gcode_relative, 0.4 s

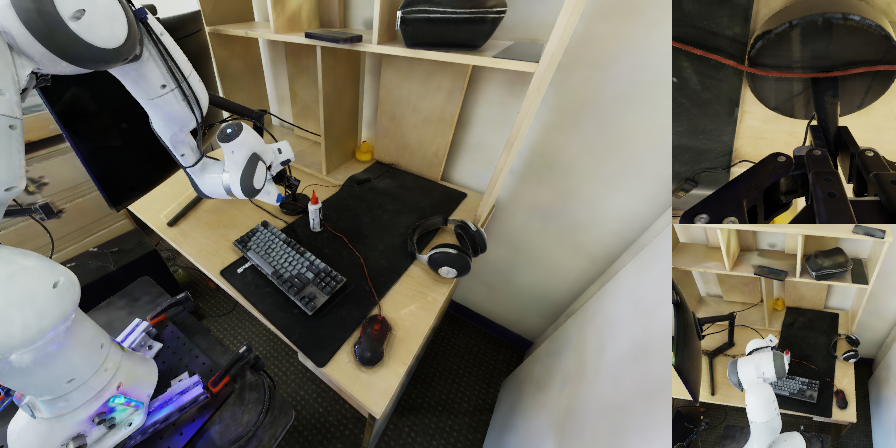R 656 138 78, 57 8 -82, -13 99 0, 14. Camera 100 -455 617, 60 44 -66, 58 -81 -2

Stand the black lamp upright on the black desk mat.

G91 G1 X0.3 Y0.2 Z0.9 A0.0 B0.0 C0.0 S0.0
